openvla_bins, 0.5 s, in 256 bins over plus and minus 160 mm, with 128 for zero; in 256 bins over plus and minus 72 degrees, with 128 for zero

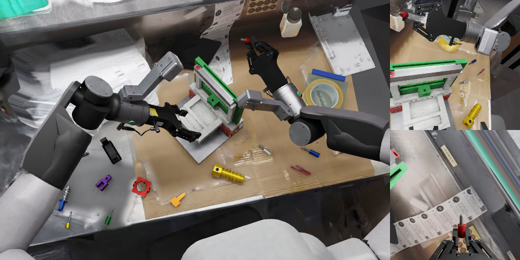R 142 -217 984, -48 -85 20, 52 -46 -72, 11. L -15 -15 948, 71 16 68, 39 72 -57, 70. Camera 1099, 0 -30 -95

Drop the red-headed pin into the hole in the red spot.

96 146 73 178 148 87 0 128 128 128 128 128 128 255
